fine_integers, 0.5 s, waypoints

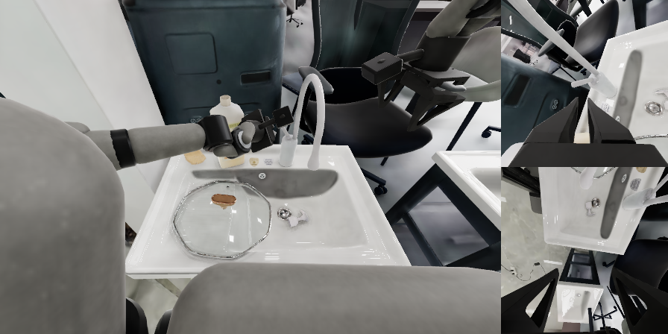R 419 -232 296, 0 0 -100, 98 19 0, 86. L 553 3 154, 69 -56 -46, -70 -34 -63, 16. Base. Camera 65 58 500, 69 2 -72, 2 -100 0
41852,-23173,29640,-19986,-24192,-42,8585,55299,340,15363,-19553,17746,-16068,1551,0,0,0

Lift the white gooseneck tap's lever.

41858,-23180,29649,-20002,-24183,-32,8674,50318,4284,15600,-19653,17629,-15816,7836,0,0,3
